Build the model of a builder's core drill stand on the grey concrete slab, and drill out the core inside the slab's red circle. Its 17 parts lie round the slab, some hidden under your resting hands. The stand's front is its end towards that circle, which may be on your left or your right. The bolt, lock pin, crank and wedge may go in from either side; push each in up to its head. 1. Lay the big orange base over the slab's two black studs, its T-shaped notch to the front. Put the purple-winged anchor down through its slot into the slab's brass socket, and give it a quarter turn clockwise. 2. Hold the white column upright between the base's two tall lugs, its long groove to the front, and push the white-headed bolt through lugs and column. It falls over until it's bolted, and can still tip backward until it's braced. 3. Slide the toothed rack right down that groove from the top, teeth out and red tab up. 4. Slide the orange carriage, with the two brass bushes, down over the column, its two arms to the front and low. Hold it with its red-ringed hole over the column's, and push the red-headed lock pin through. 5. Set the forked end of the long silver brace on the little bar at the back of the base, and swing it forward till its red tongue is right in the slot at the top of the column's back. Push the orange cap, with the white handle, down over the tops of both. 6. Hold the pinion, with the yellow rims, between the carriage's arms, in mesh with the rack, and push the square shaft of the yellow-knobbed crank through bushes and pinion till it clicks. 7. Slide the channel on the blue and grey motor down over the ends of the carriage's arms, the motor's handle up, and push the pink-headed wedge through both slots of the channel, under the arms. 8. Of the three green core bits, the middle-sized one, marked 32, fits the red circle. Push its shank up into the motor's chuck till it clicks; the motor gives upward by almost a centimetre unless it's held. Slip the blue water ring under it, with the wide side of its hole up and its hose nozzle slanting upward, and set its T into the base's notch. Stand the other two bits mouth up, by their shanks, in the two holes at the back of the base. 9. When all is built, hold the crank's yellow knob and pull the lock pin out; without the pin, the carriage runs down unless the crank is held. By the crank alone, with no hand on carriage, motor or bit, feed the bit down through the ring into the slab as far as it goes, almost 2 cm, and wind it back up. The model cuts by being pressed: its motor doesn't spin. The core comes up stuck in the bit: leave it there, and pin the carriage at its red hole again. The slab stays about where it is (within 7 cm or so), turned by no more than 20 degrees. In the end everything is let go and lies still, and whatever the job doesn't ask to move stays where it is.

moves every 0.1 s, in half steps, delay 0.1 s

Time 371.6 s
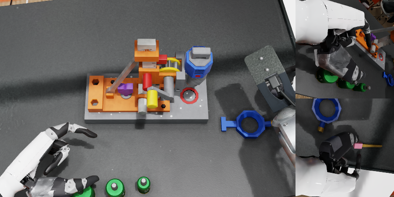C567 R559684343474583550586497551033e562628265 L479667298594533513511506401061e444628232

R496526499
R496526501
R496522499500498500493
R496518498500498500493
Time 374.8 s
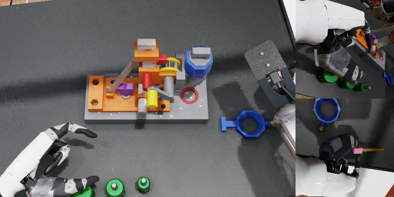C567 R559679343473583549585497552016e565627264 L479667298594533512511506401061e444628232

hold
R491478495504504515490
R483456490506508529490
R472440482511512540490
R466438480515514542490
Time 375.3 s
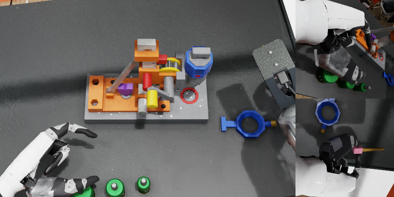C567 R557674341465577553587506549016e567629260 L479667298594533512511506401061e444628232

R465440475521514543490
R463440475523514541490
R463442473525512541490
R463444471525510541490
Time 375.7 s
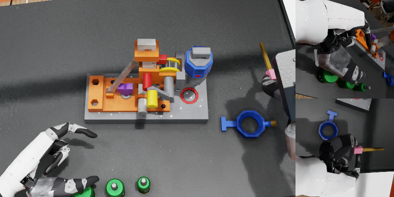C567 R552665336453561564588523543016e568633251 L479667298594533512511506401061e444628232

R466448467527510542490
R464448467529508542490
R462450465527506542490
R458452462527504544490
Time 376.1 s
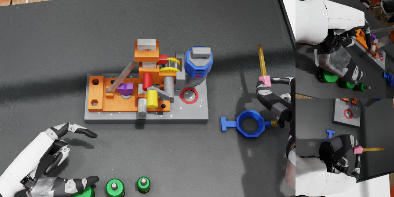C567 R548658329446540574584537541016e566638240 L479667298594533512511506401061e444628232

R455458458524500545490
R453460456522498545490
R451464454518494547490
R446468453514490548490
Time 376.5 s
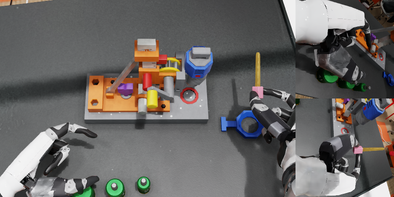C567 R544652321441516579573552544016e563639228 L479667298594533512511506401061e444628232

R442478450508486549490
R438482450504484549490
R438490452496482548490
R435496453490480547490
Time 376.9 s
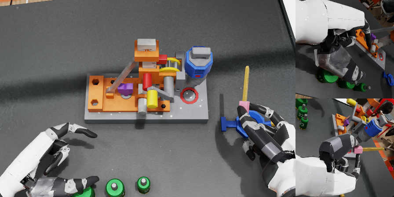C567 R537650313434498575555567549016e561638220 L479667298594533512511506401061e444628232

R435504457482478546490
R435512459476478545490
R436516466472478543490
R438522468469480540490
